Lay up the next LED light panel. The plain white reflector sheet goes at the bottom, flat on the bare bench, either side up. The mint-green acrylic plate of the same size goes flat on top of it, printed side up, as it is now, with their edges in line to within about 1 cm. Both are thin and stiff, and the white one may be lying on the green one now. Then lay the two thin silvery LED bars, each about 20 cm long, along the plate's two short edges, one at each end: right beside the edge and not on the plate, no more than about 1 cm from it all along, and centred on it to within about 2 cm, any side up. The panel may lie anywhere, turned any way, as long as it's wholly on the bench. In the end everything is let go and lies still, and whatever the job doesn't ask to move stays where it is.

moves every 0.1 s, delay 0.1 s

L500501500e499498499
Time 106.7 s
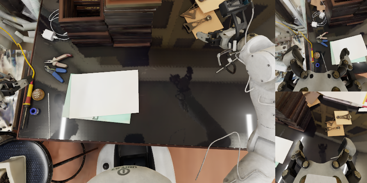C579 R567639335470558575594503535121e611649230 L398639294515561578598497483120e366645185

L500504499498501501500e497491495
L501509497496502502500e494480490
L502514496495502502500e492470486
L503520495493503503500e492461484
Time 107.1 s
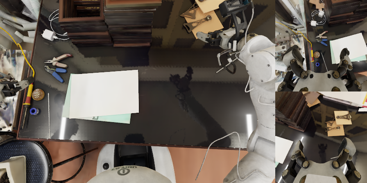C579 R567639335470558575594503535121e611649230 L399641294516563576598498481120e364639183

L505523495491503503500e494452487
L508526495490503503500e497444493
L512530495489503502500e501439499
L516534495487503502500e507437509
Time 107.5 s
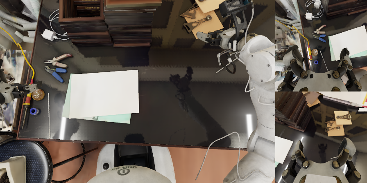C579 R567639335470558575594503535121e611649230 L403649292519572567597497476120e363619179

L518538495487503502500e513437518
L522540496487502501500e519441527
L523543495487501501500e524447535
L524544495488501502500e528455541
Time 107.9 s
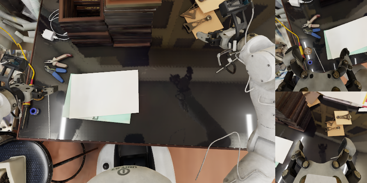C579 R567639335470558575594503535121e611649230 L412663291521582554596493474120e368595186

L524544494488500502500e530464544
L523543493489500501500e530474543
L521538494492500501500e529482539
L517533494493500501500e525488533
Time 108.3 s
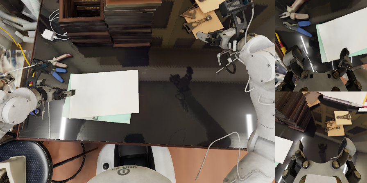C579 R567639335470558575594503535121e611649230 L423679289520589541596490475120e379581202

L513526494495500501500e520493526
L507516496497500501500e512497516
L502507498e505499506
L501503499
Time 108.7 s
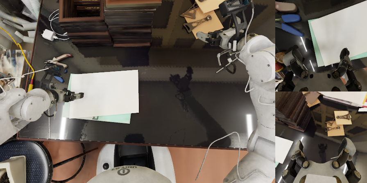C579 R567639335470558575594503535121e611649230 L427687287519591536596489476120e387578211

hold
hold
hold
L500505501500500500464
L500508501500500500464
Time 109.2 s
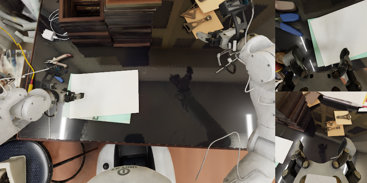C579 R567639335470558575594503535121e611649230 L427688287519591536596489476115e387578212

L500507501500500500475
L500506501500500500493
L500506501
L500505501
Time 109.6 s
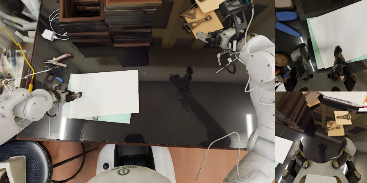C579 R567639335470558575594503535121e611649230 L427691287519591536597489476085e387579214

L500505501
L499505501
L499504501
hold
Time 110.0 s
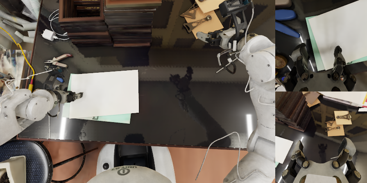C579 R567639335470558575594503535121e611649230 L428693287519591536597489476085e387580215

hold
hold
hold
hold
L500501500
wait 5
L500501500
hold
hold
hold
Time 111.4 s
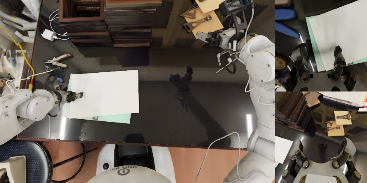C579 R567639335470558575594503535121e611649230 L427694287519591536597489476085e387581215

hold
L500501500
L500502500
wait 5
L500502500
hold
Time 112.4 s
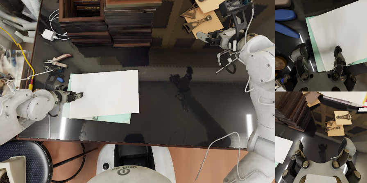C579 R567639335470558575594503535121e611649230 L427694288519591536597489476085e387581216

hold
L500501498
L500501498
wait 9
L500502499
L500503499
L500502498
L500502498
L500502498
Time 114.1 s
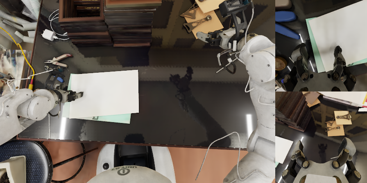C579 R567639335470558575594503535121e611649230 L428694288519591537597489476085e387581216

L500502498
L500502498
L500502498
L500502498
L500502498
L500502498
L500502498
L500502498
L500502498
L500502498
L501501498
L501499497
L505499497
L509500497
L512500498
L512500498
L513500498
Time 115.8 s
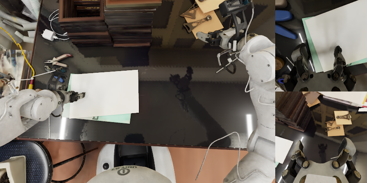C579 R567639335470558575594503535121e611649230 L430694287519591536597490476085e388580217

L515500498
L520500498
L524500497
L526500497
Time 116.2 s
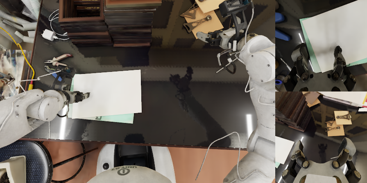C579 R567639335470558575594503535121e611649230 L436694287518591536597490477085e391580219

L526500497
L526500497
L525500497
L525500497
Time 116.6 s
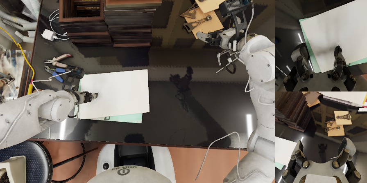C579 R567639335470558575594503535121e611649230 L445694287518591536597490477085e395580223

L525500497
L525500497
L522500497
L517500497
